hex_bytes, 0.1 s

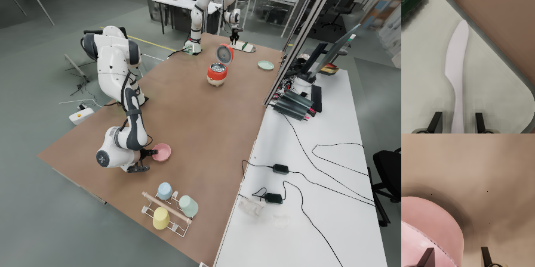R -252 827 431, 30 81 50, -94 33 3, 51. L 492 845 2092, 9 96 -25, -91 -2 -41, 36. Camera 871, 5 81 58, 100 -6 0

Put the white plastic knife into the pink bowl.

8038048008008008006EA7FD80280380080080097E
